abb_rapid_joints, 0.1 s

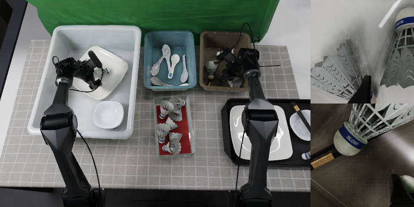R joints -2 141 -127 8 71 -42, 532 -278 26, 16 12 -98, 63 -78 1, 18. L joints 7 129 -107 -17 56 71, 520 326 44, 31 -18 -93, -79 -59 -15, 78. Camera -16 -5 1016, 38 5 -92, 2 -100 -4
T_ROB_R: MoveAbsJ [-1.8,140.9,-126.9,8.1,71.0,-41.5], vmax, fine, tool0;
T_ROB_R: g_MoveTo 17.8;
T_ROB_L: MoveAbsJ [7.4,128.8,-106.5,-17.4,55.6,71.5], vmax, fine, tool0;
T_ROB_L: g_MoveTo 77.8;

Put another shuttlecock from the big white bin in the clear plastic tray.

T_ROB_R: g_MoveTo 16.4;
T_ROB_L: MoveAbsJ [7.0,128.5,-105.9,-17.6,54.3,72.0], vmax, fine, tool0;
T_ROB_L: g_MoveTo 58.9;
